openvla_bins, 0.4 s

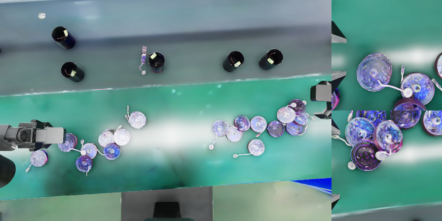R 531 -33 802, -8 7 99, 5 -100 7, 84. L -414 87 803, 1 10 99, 0 99 -10, 45. Camera 866, 0 -10 -99

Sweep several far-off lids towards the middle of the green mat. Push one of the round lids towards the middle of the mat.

144 135 134 125 139 110 202 128 128 128 128 128 128 104
